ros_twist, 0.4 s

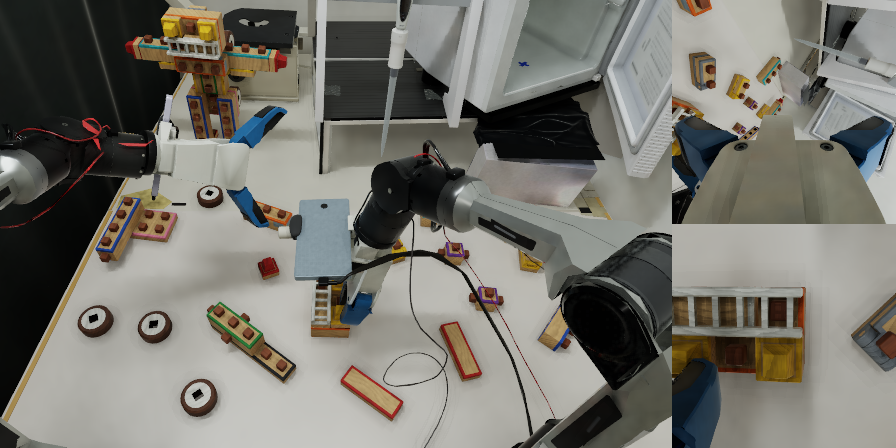R 249 -74 60, -1 22 -97, 100 -4 -2, 16. L 405 34 217, 39 -82 -43, 56 -16 81, 47. Camera -136 -16 705, 66 -5 -75, -3 -100 5

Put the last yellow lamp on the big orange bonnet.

right_twist: {linear: {x: 0.011, y: 0.009, z: 0.021}, angular: {x: 0.01, y: -0.04, z: 0.06}}
right_gripper: {position: 0.000}
left_twist: {linear: {x: 0.000, y: 0.000, z: 0.000}, angular: {x: 0.00, y: 0.00, z: 0.00}}
left_gripper: {position: 0.048}
